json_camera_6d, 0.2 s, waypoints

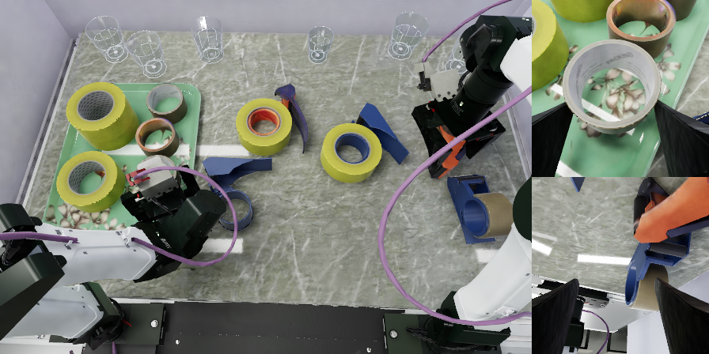R 356 -40 675, -2 48 88, 94 -29 18, 77. L -219 18 739, -46 -67 58, 88 -44 18, 82. Camera 731, -2 -40 -92
{"right": {"position": [0.356, -0.040, 0.675], "rotation": [-0.340, -0.830, 0.442, 0.940, -0.289, 0.180], "gripper": 0.077}, "left": {"position": [-0.219, 0.018, 0.739], "rotation": [-0.134, -0.593, -0.794, 0.878, -0.442, 0.182], "gripper": 0.082}}

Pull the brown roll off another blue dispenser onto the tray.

{"right": {"position": [0.392, -0.039, 0.670], "rotation": [-0.204, -0.842, 0.499, 0.979, -0.168, 0.117], "gripper": 0.078}, "left": {"position": [-0.225, 0.026, 0.747], "rotation": [-0.133, -0.609, -0.782, 0.880, -0.436, 0.190], "gripper": 0.065}}
